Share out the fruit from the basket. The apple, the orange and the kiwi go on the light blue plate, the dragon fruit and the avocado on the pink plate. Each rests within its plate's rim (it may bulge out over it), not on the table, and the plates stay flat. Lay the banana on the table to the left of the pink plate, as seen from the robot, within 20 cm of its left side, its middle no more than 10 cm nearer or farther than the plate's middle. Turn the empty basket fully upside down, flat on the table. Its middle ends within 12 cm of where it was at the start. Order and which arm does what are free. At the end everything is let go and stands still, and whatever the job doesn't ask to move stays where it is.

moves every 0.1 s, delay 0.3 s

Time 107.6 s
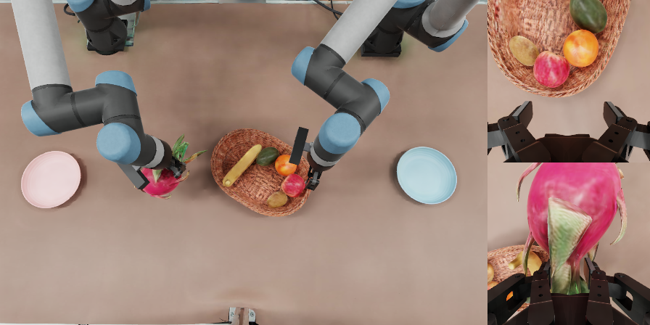C573 R445720317519597518432499574036 L544730313500600500530500596085

R389508502499492500490 L492506494
R389508502499492500490 L495503497
R389508502500492500490 L497501498
R388508502500492500490 L497500499
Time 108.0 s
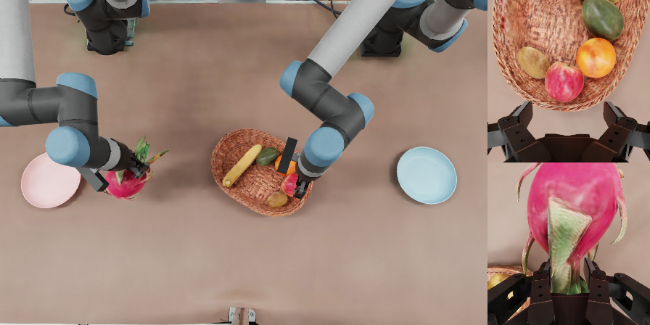C573 R418722317518597519427500569036 L538735308500600500533499594085

R388508503500492500490 L498500499
R388508503500492500490 L498500499
R394511503500493500490
R399514503500494500490
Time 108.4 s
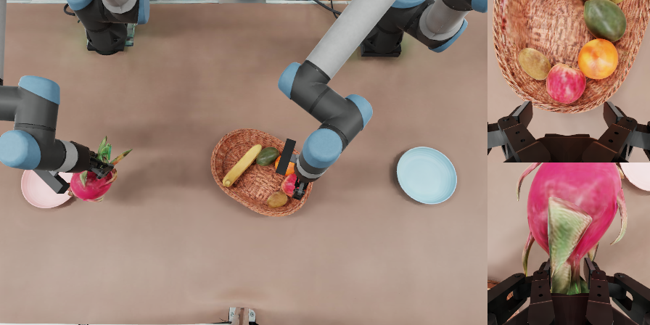C573 R392725317516597520423500564036 L538736308500600500533500594085

R414520503500495500490
R426525503500497500490
R444525502
R459524502
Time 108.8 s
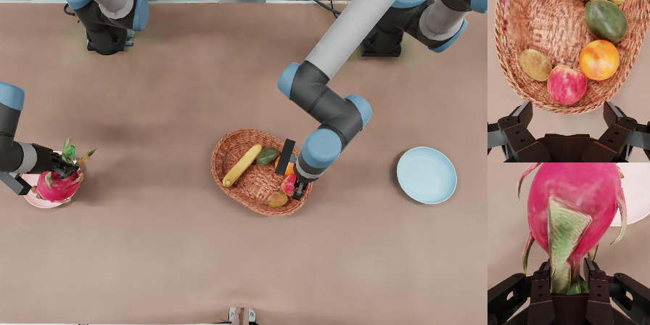C573 R366727317515597521419500559036 L537736308500600500533500594085

R474518502
R485512502
R492507502
R496504501
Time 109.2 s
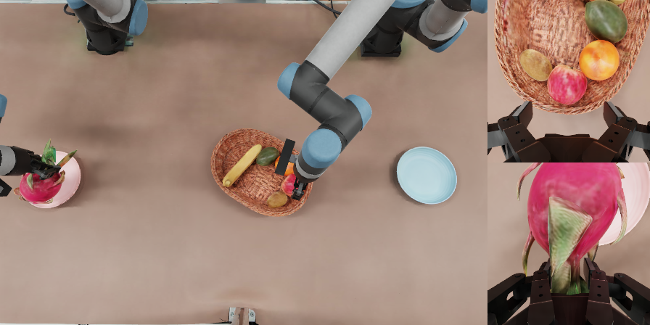C573 R351733317515597521418500557036 L537736308500600500533500594085

R498502501
hold
hold
hold
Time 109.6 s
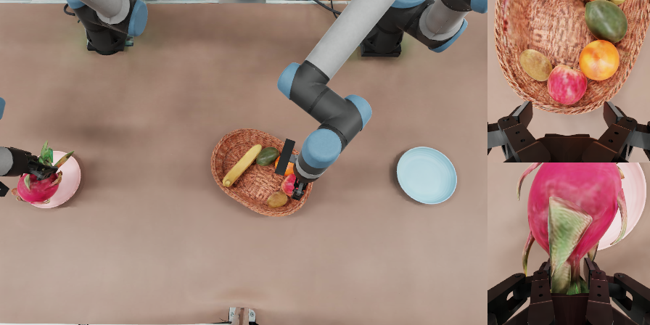C573 R348735317515597521418500557036 L537736308500600500533500594085

hold
R501509501 L501509499
R500519501 L501518499
R501528503 L501531498
R502534505 L501542497
R503533505 L501548498
R504530506 L501551498
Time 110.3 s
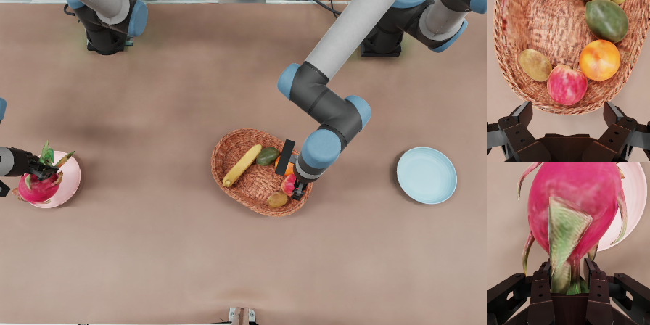C573 R348737317515597521418500557036 L537737308500600500533500594085

R504526505 L501546499
R504522505 L501540499
R503516503 L501533500
R502510502 L501529500
